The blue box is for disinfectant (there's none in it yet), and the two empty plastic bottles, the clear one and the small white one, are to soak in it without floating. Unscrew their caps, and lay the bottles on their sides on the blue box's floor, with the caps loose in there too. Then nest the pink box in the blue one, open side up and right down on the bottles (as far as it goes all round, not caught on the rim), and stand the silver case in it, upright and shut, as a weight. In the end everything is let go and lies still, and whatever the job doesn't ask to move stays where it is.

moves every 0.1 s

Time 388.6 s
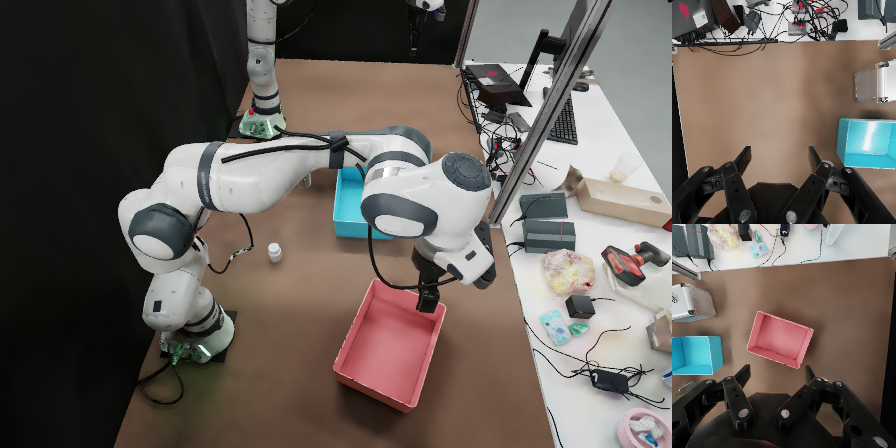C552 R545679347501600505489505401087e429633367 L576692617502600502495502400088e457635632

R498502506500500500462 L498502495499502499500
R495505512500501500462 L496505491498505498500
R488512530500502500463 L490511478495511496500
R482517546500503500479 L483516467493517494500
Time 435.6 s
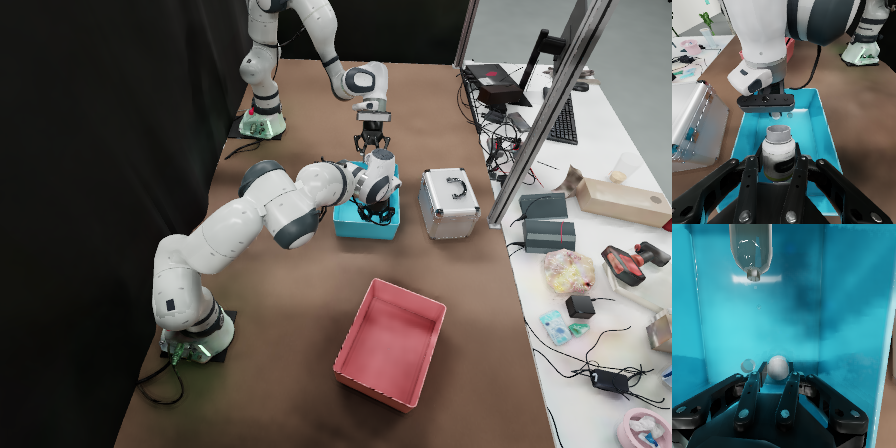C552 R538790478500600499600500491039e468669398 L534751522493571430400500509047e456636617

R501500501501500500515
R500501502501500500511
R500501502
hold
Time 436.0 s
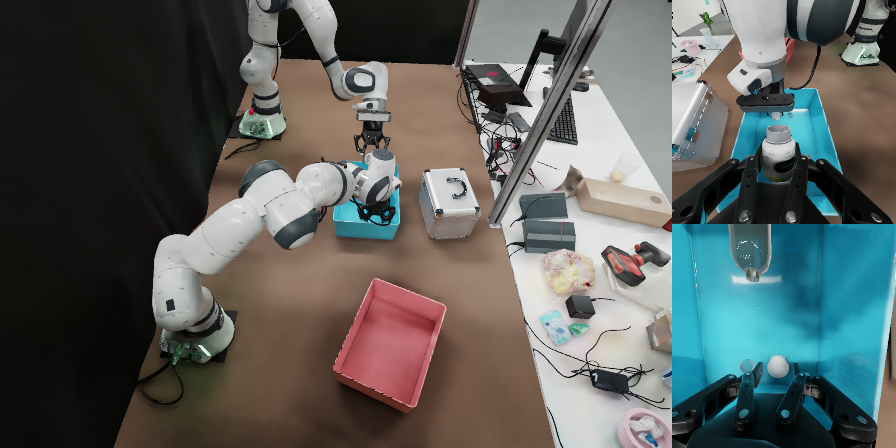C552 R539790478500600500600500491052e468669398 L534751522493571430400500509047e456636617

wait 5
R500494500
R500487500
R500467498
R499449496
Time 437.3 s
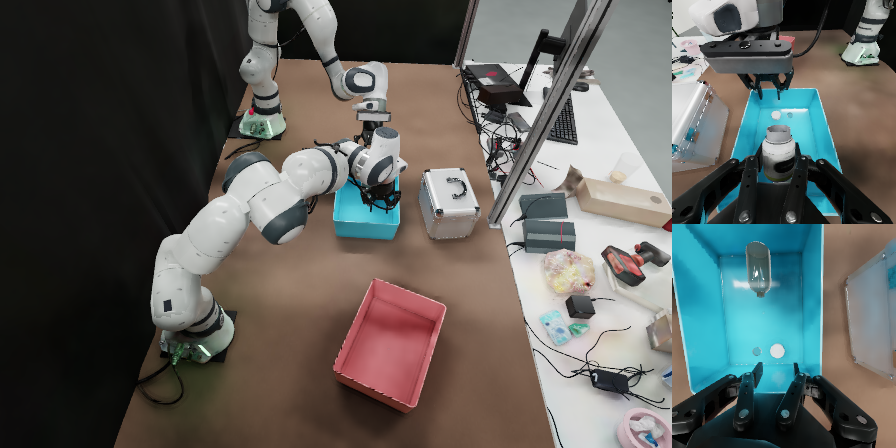C552 R541765475502600501599498487052e461658393 L534751522494571430400500509047e456637617

R487462441500518503500 L499512489514500499490
R485478426501526503500 L498518483520499499490
R484489414501532503500 L500522477523499499490
R484492409502535502500 L501525473524499498490
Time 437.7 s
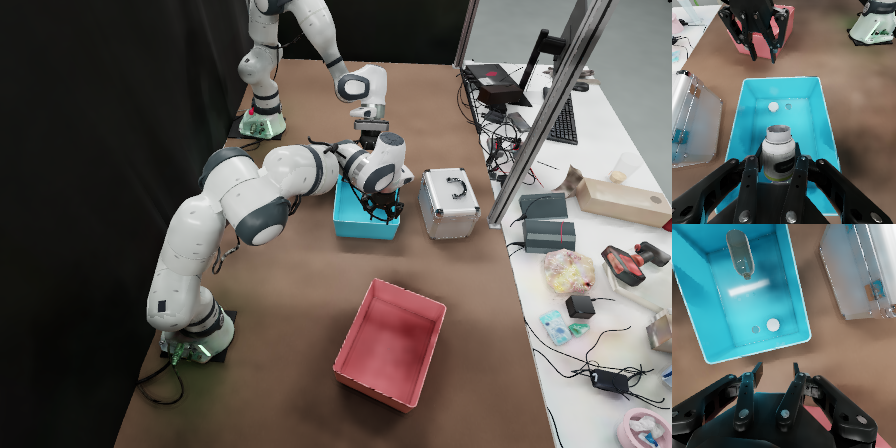C552 R539758454499600501593501464052e452647384 L532755518495584446401500510047e456638613

R484491408501536501500 L503528474525498498490
R484489410501537500500 L505529475525498498490
R485486412501537500500 L506529475525498498490
R485485415502537499500 L506529476525498499490
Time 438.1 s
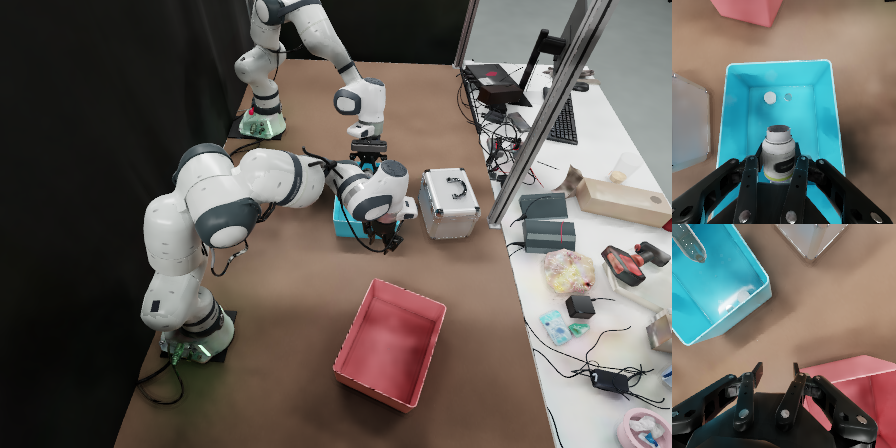C552 R536757425498600502574502432052e441638377 L531763510497595469400500510047e459643603

R487485416502537499500 L506532477526498499490
R488485416502536499500 L508535478526498498490
R489486417503536499500 L509543481522499498490
R490486419503537499500 L510550485518499498490
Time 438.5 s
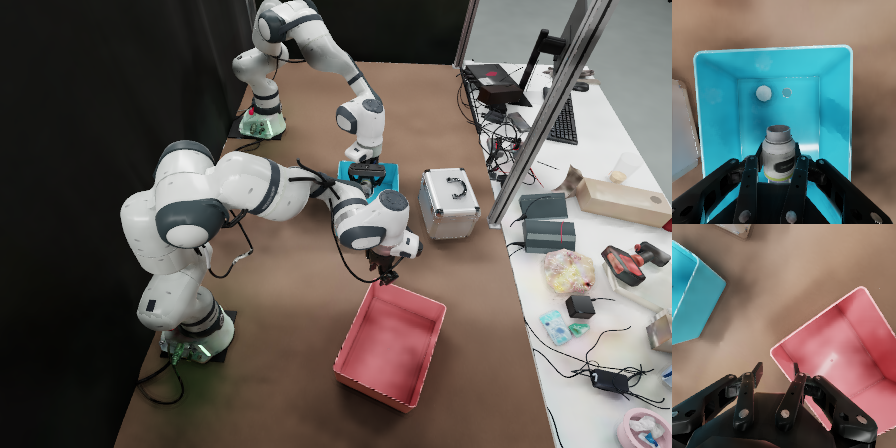C552 R533755396499600502544503410052e430633373 L530772503498600491401499510047e462652591

R491486420503537499500 L511552493513498498490
R492486421503537499500 L512551499508498499490
R493485422503536499500 L511542504505498499490
R494485422503536498500 L511532505504498498490
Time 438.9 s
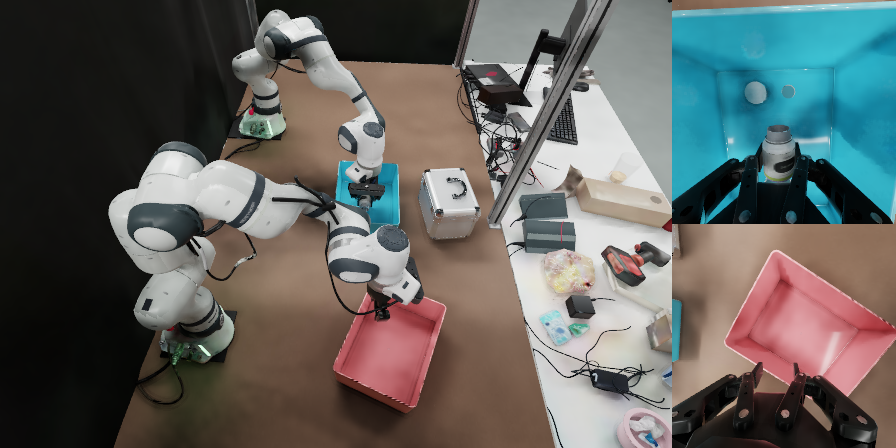C552 R529753369499600503508503400052e425631370 L530787501498600498401498510047e466662583

R495485423504536498500 L509521504503498498490
R495486423504536499500 L508513503502498498490
R496493423504533499500 L507507502502499498490
R497500424504530499500 L507503503502499498490
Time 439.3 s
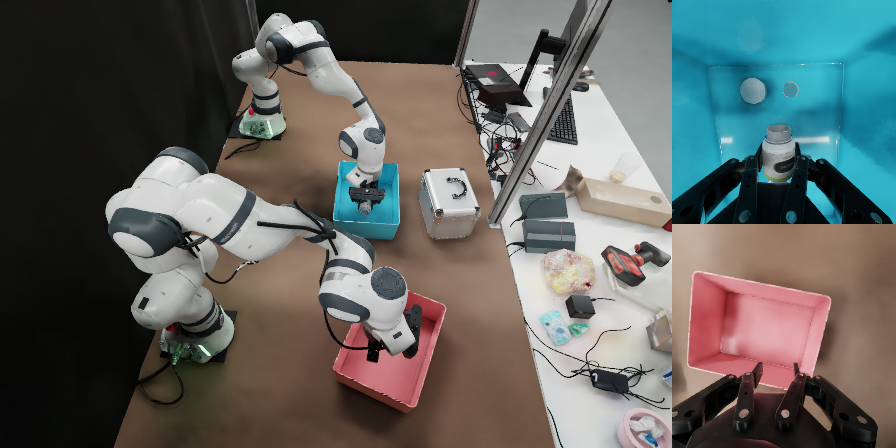C552 R525752341501600503473504404052e423631366 L531791501498600499400498510047e467664582

R501511435503522499500 L507502503502499498490
R506522444503515499500 L506502503502499498490
R511525463503508499500 L506502504502498498490
R514524475503504499500 L506503504502498498490
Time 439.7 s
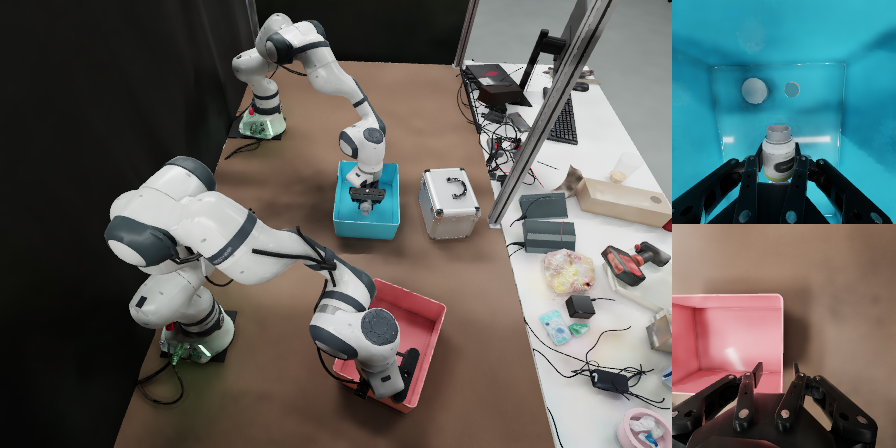C552 R522758324502600504458504409052e425632362 L531791501499600500400499509047e467664582

R517514488503501499500 L505503503
R518505494 L504502502
R517498497 L502501501
R516495498502499498500 L501500501
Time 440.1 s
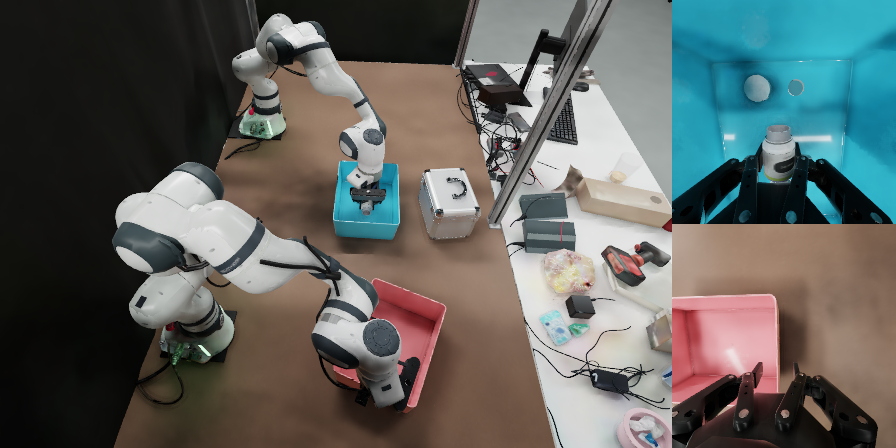C552 R522761322501600504457504410052e428633360 L532792502500600501400500508047e468665582

R515495498
R514496499
R512497499
R508500500
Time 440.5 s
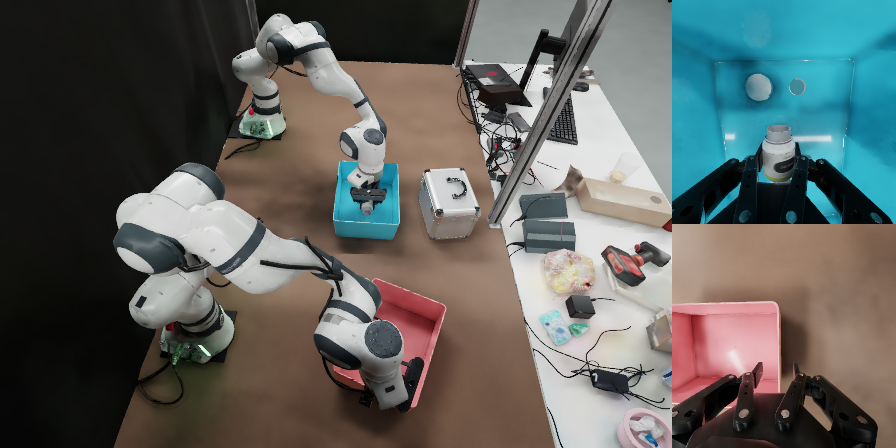C552 R525760321504600505457506410052e429634359 L533792502500600501400500508047e468665582

R504502501
R502502502
R500500502
R499499502
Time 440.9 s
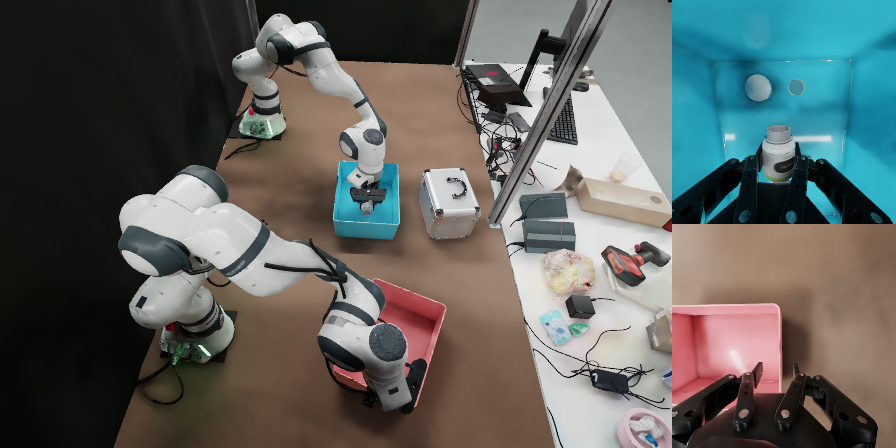C552 R526761322503600506458507410052e430634359 L533792502500600501400500508047e468665582

R498498501
R498498500
R498498500
R498498500
R498498501
R498498501
R498498501
R498498501
R498498501
R498498501
R498499501
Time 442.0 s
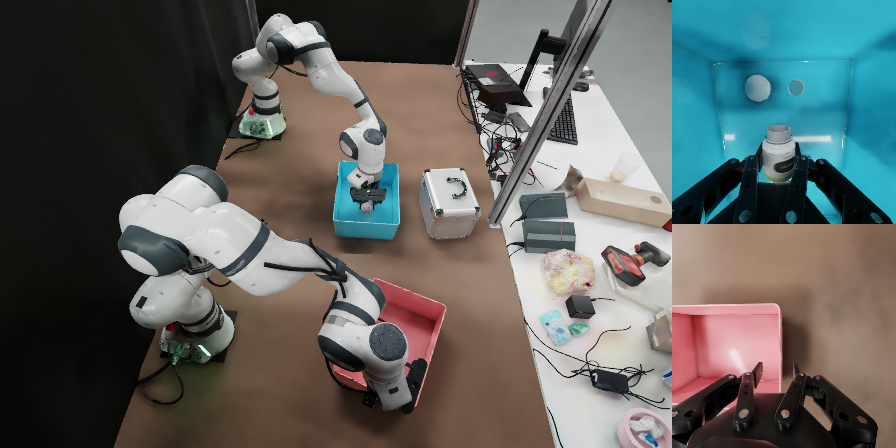C552 R526760322503600506458507410052e430634359 L533792502500600501400500508047e468665582

hold
hold
hold
R498501501
hold
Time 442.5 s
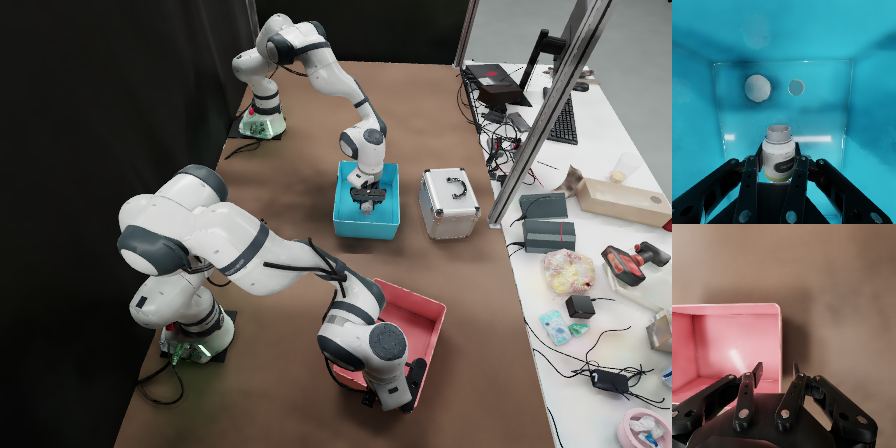C552 R526760322503600506458507410052e430634359 L533792502500600501400500508047e468665582

hold
hold
hold
hold
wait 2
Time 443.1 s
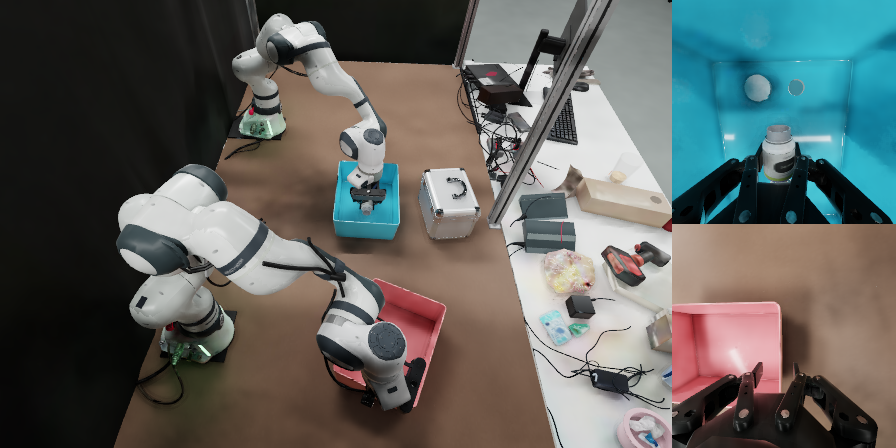C552 R525760322503600506458507410052e430634359 L532792502500600501400500508047e468665582

R501505500 L500500500500500500523
R500510500 L500500500500500500523
R500521501 L500501500500500500523
R500528501 L500501500500500500515
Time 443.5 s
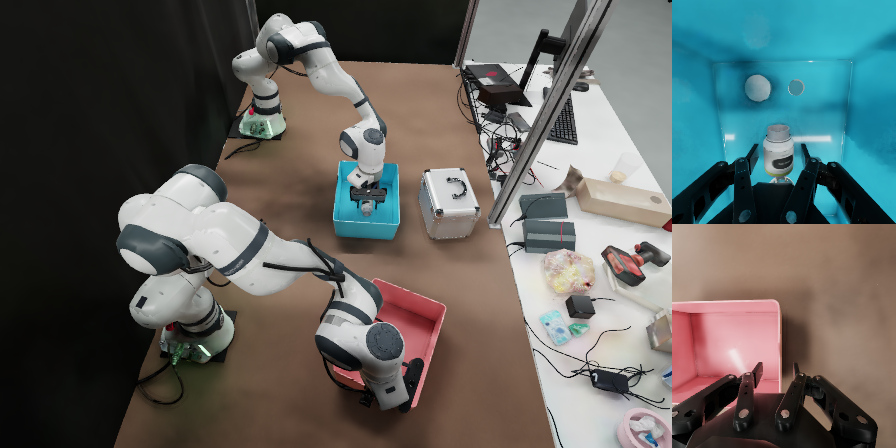C552 R524762322503600506458507410052e430634359 L533791502500600501400500508068e468665582

R501528501
R504529500
R506527500
R507525499
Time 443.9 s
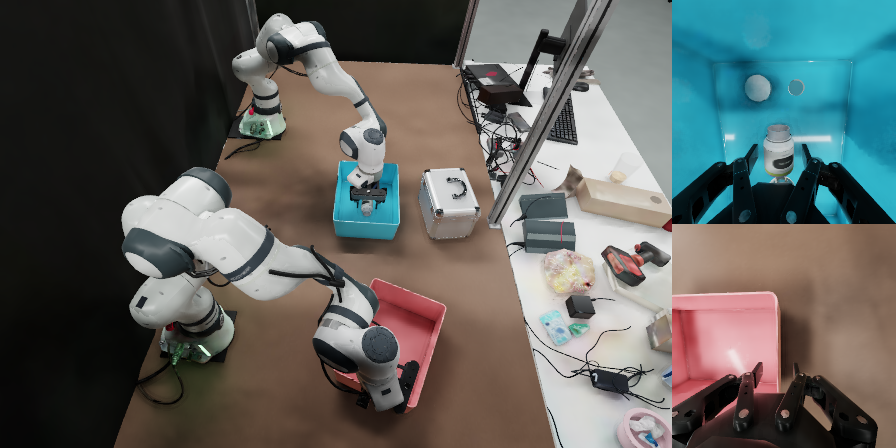C552 R523768323503600506457506410052e432635358 L533791502500600501400500508070e468665582

R507523499
R507521499
R507517499
R507516500
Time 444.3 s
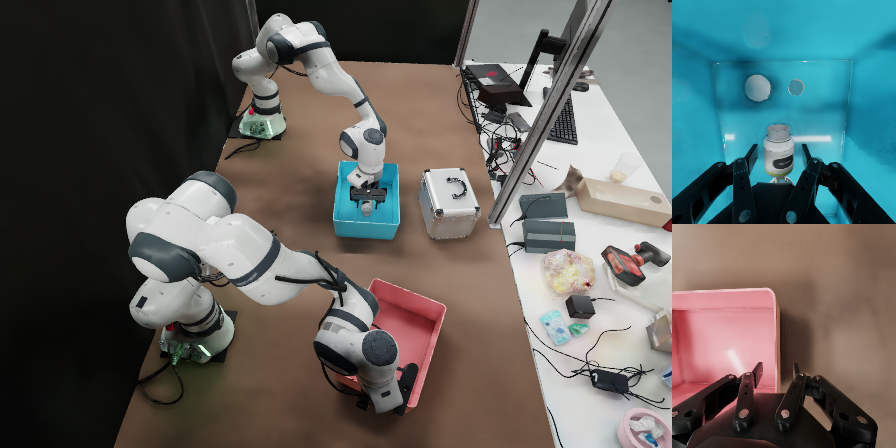C552 R524772323503600506457506410052e434636357 L532792502500600501400500508070e468665582

R506516500
R506517500
R506515500
R506513499
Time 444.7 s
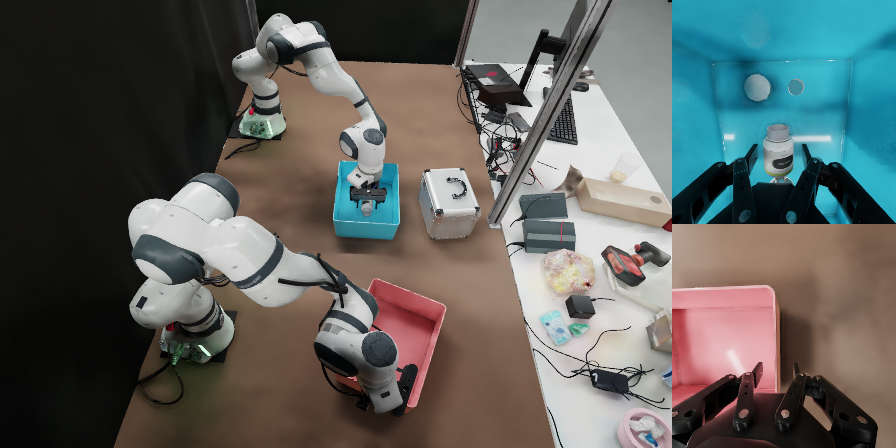C552 R524774323503600506457506410052e436637356 L532792502500600501400500508070e468665582

R506510499
R506508499
R506508499
R506508499
R506507499
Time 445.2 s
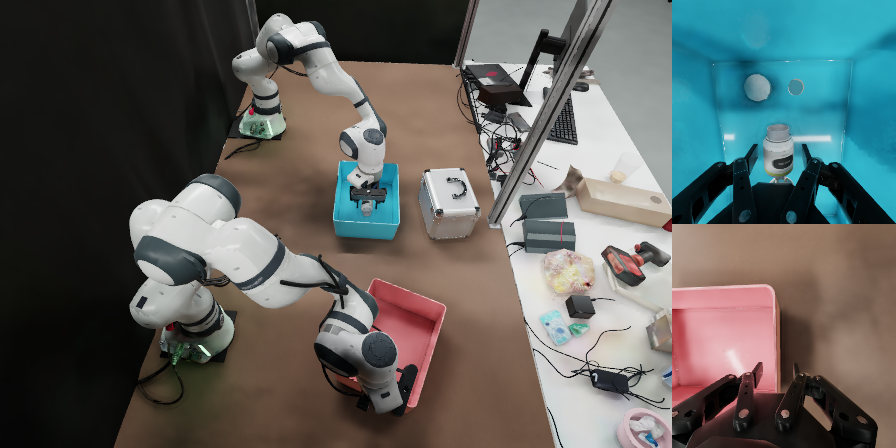C552 R524775323503600506457506410052e436637356 L532792502500600501400500508070e468665582

R505506499
R505503498
R505500498
R504498498
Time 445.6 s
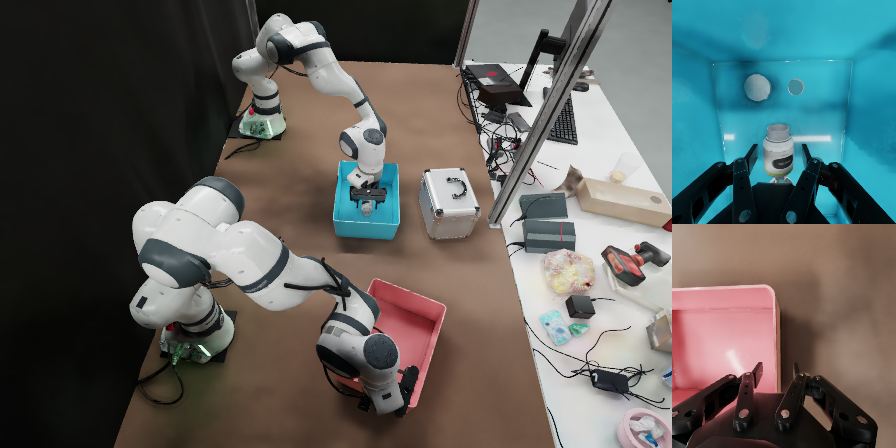C552 R525777323503600506457507410052e438638355 L532792502500600501400500508070e468665582

R502498499
hold
R498499500
R497500501
R497500501
R498500501
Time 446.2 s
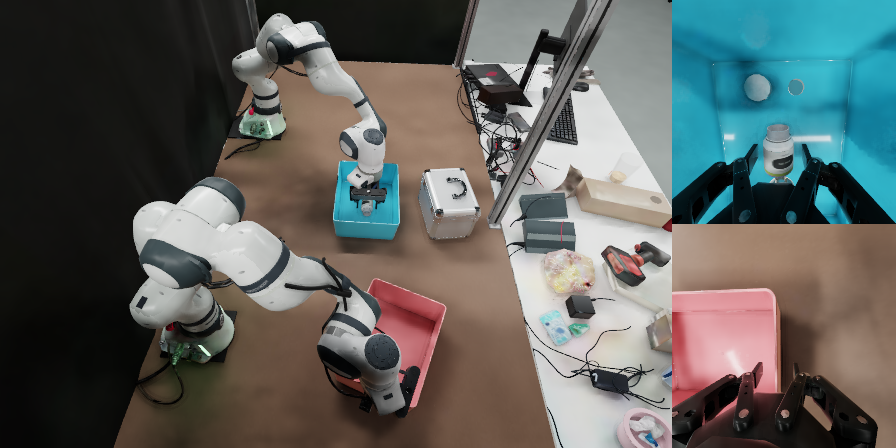C552 R526777323503600506458507410052e438638355 L532792502500600501400500508070e468665582

R498500500
hold
hold
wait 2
R500499500500499500460
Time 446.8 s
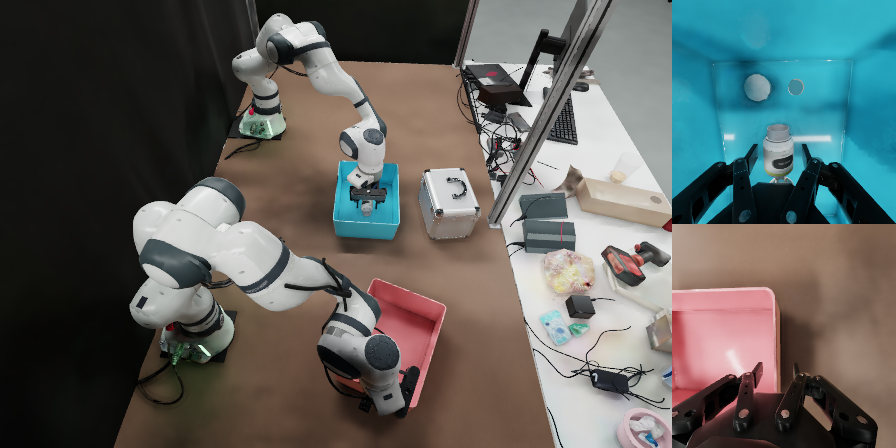C552 R525777323503600506458507410052e438638355 L532792502500600501400500508070e468665582

R500499500500499500460
R500499500500500500460
R500499500500500500464
R500499500500500500480
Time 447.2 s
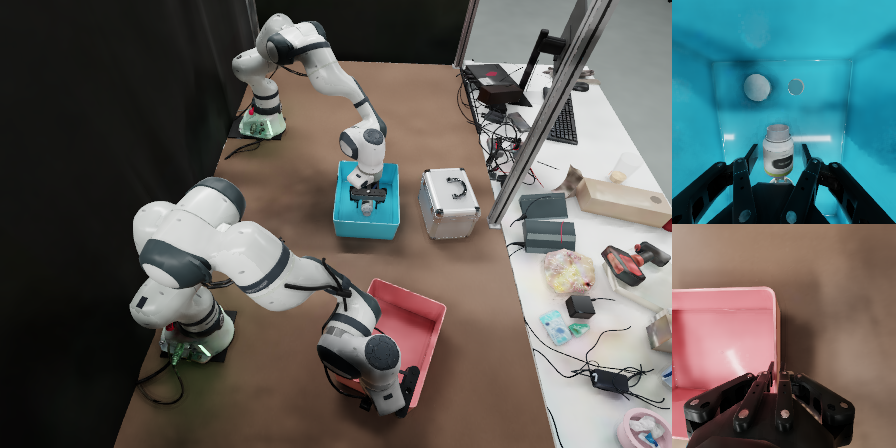C552 R525777323503600506458507409008e438638355 L532792502500600501400500508070e468665582

R500499500500500500488
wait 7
R500495500500499500496 L501493500
R500490501501498500496 L501487501
R500477504502494500496 L502469501
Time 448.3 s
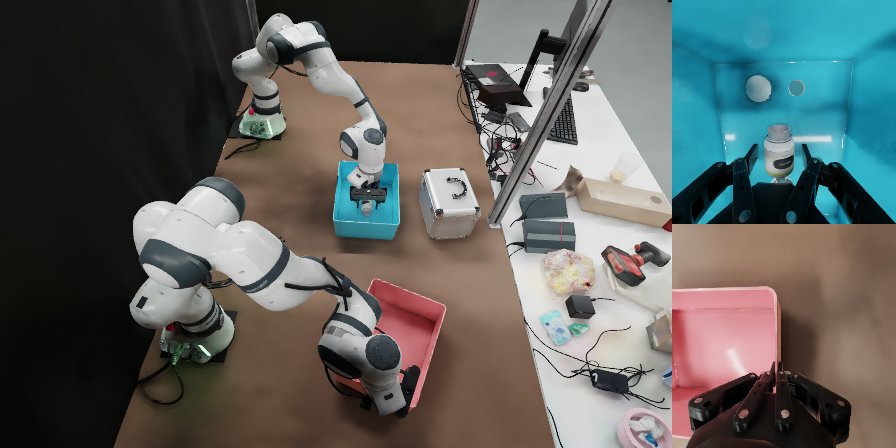C552 R525776323502600507459507409004e438638355 L533791501500600500400500508070e468664582

R499465506503491500496 L502451503
R499449516504488500496 L502433508
R499438526504486500495 L502421512500500501500
R500437543504487500495 L506424523497500501500
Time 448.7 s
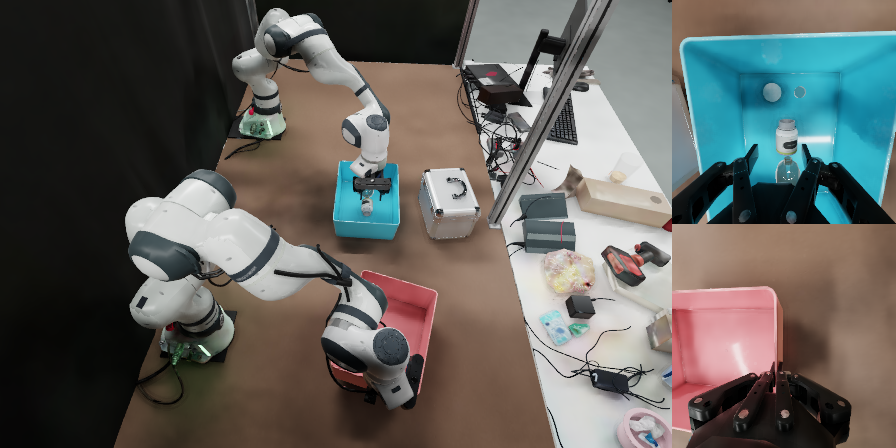C552 R525764327499599511470510405004e433635358 L536775501501600499400501507070e466658586

R501441556504488499495 L511432534494499501500
R501451568504490499495 L517451550489498501500
R501459574503491499495 L519466561486498501500
R499465576503492500495 L521476567482497501500
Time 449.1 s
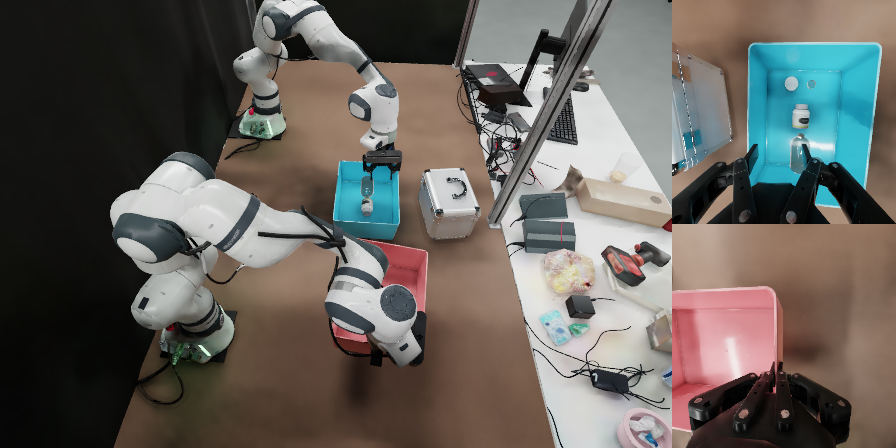C552 R527750347497599515483514402004e425632365 L546760512504599489400504502070e464649598

R498468576502493500495 L520480569481497500500
R497472576502496500495 L520480568480496499500
R498475576501498500495 L519478565480496498500
R499481577501500499495 L521478562480496498500
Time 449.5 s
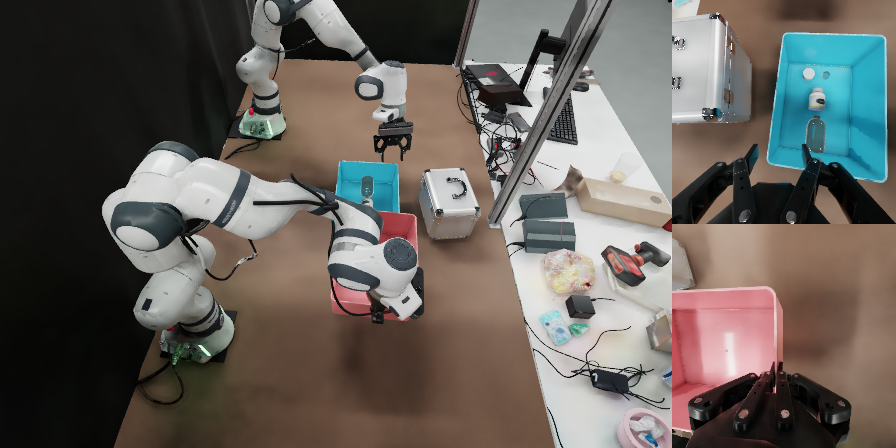C552 R527742371495598517491516402004e420630370 L558755532506595469400505495070e463642611

R499486577 L523478560480496498500
R500491578500502499495 L533484551480496497500
R501495577 L543490542479495496500
R503497578500503499495 L553500524480495496500
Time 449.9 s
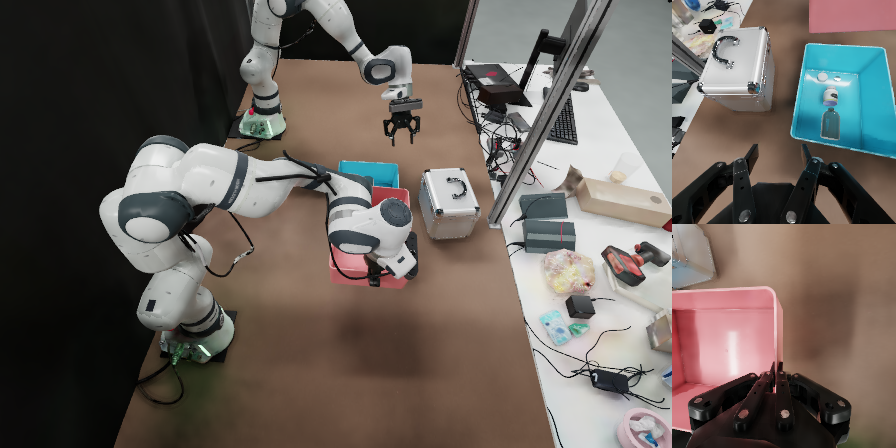C552 R525740395494598516494516401004e419630374 L570751550511587451401505488070e465641619

R507498578501504498495 L561508510480496496500
R510500579501504498495 L570515497480496497500
R512502581501504498495 L576520490480496497500
R514503582501504499495 L576520488480497497500
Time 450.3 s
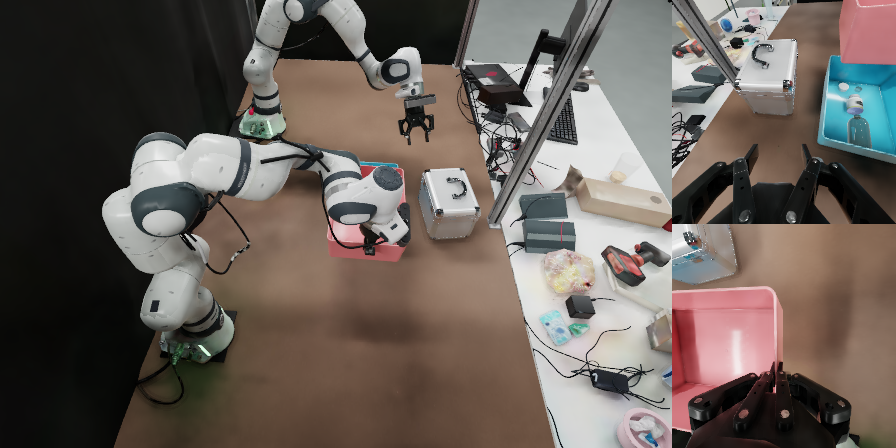C552 R524740419494598517493516402004e421631377 L588756553517577439402506480070e477649623

R515504582501504499495 L573517489480497497500
R517505581500504499495 L557510489483499497500
R518505579499503498495 L544504490486499497500
R519508575499503498495 L526497490490501497500
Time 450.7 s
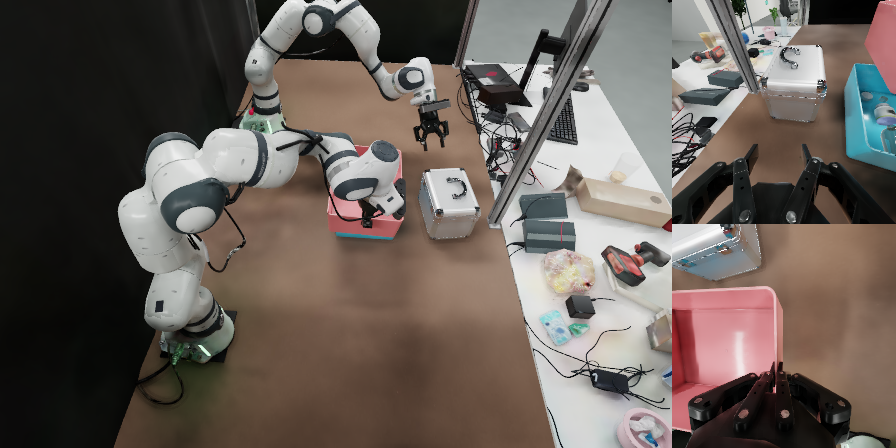C552 R524740444493598518492517402004e429633381 L604762553520569430403504476070e489661625

R519511572499503498495 L514492489493501497500
R519513560499503498495 L505489490495502498500
R519514551500503497495 L501489491495502498500
R518511537500503497495 L500491493496502498500
